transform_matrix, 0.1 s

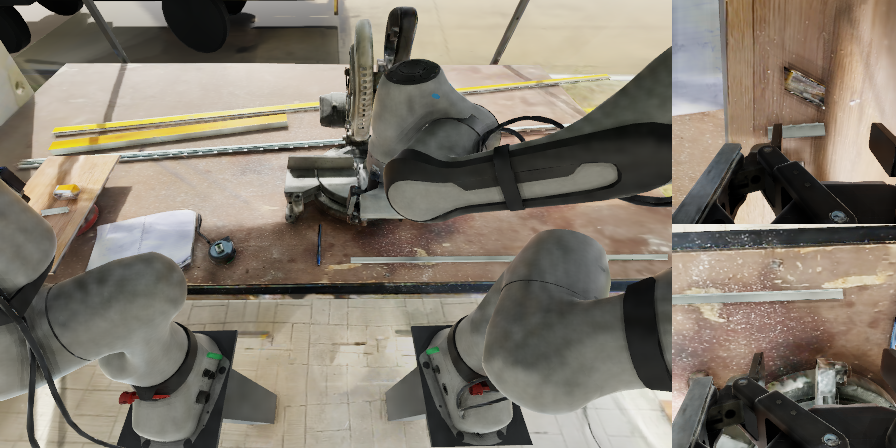R 265 -131 186, 6 -1 -100, 2 100 0, 88. L 348 767 176, 4 0 -100, -11 99 0, 68. Camera -124 -26 705, 59 -1 -81, -2 -100 -1
right matrix: -0.998 0.016 0.065 0.265 0.015 1.000 -0.005 -0.131 -0.065 -0.004 -0.998 0.186; gripper: 0.088
left matrix: -0.994 -0.106 0.039 0.348 -0.106 0.994 0.003 0.767 -0.039 -0.001 -0.999 0.176; gripper: 0.068

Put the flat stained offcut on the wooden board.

left matrix: -0.993 -0.115 -0.001 0.338 -0.116 0.993 0.005 0.759 0.001 0.005 -1.000 0.198
